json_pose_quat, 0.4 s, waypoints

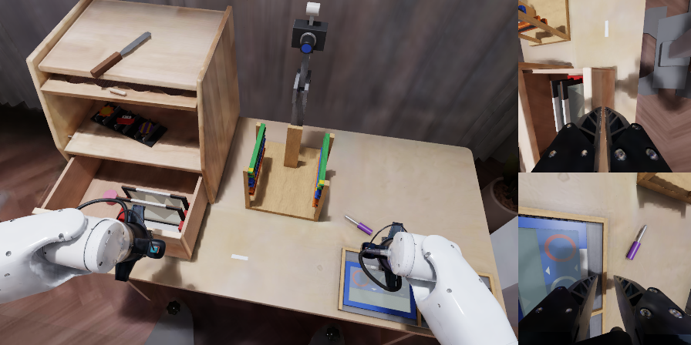R 422 -337 56, 34 -1 -94, 94 -3 34, 25. L 326 217 158, 37 -1 -93, -93 3 -37, 3. Camera 84 -72 861, 55 9 -83, 15 -99 0
{"right": {"position": [0.422, -0.337, 0.056], "rotation": [0.125, 0.709, 0.684, 0.120], "gripper": 0.025}, "left": {"position": [0.326, 0.217, 0.158], "rotation": [0.131, -0.684, 0.704, -0.136], "gripper": 0.003}}

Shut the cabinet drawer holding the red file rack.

{"right": {"gripper": 0.024}, "left": {"position": [0.332, 0.234, 0.147], "rotation": [0.146, -0.667, 0.698, -0.219], "gripper": 0.002}}
